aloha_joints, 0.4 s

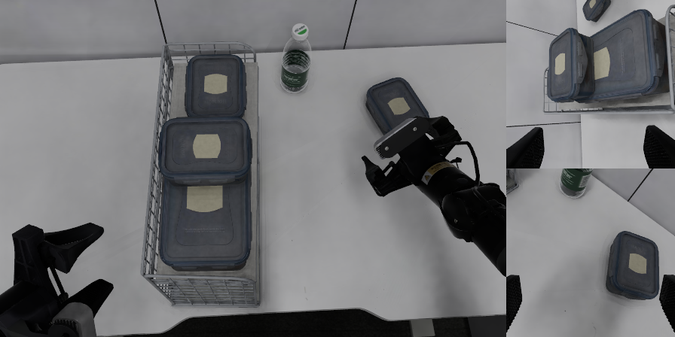R joints 14 83 -46 2 7 -29, 388 -213 198, 75 20 -63, 50 -80 34, 99. L joints -24 35 -62 -12 65 83, 155 203 389, 67 -49 -55, -63 2 -78, 71. Camera 20 30 937, 41 -1 -91, -3 -100 0
[-0.424, 0.604, -1.087, -0.208, 1.132, 1.457, 0.71, 0.245, 1.453, -0.804, 0.033, 0.125, -0.511, 1.00]

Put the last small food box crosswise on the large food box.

[-0.424, 0.604, -1.087, -0.208, 1.132, 1.457, 0.71, -0.142, 1.793, -0.713, -0.720, -0.494, 0.211, 1.00]
